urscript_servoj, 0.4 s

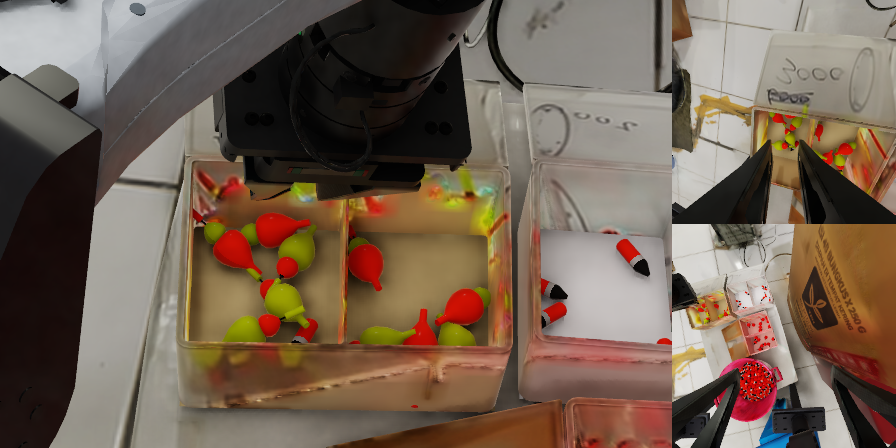R joints 15 78 98 -84 8 13, 279 -181 306, 45 -2 -89, -1 -100 1, 98. L joints -20 135 124 -77 -17 -43, 455 121 88, 12 26 -96, 42 -89 -19, 28. Camera 0 -3 703, 57 13 -81, 30 -95 6
servoj([0.2615, 1.3667, 1.7098, -1.4615, 0.1353, 0.2352]) # right
rq_move(0) # right
servoj([-0.3413, 2.3556, 2.1581, -1.3442, -0.2941, -0.7561]) # left
rq_move(182) # left

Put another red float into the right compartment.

servoj([-0.3395, 2.3703, 2.1243, -1.3439, -0.3090, -0.7558]) # left
rq_move(184) # left
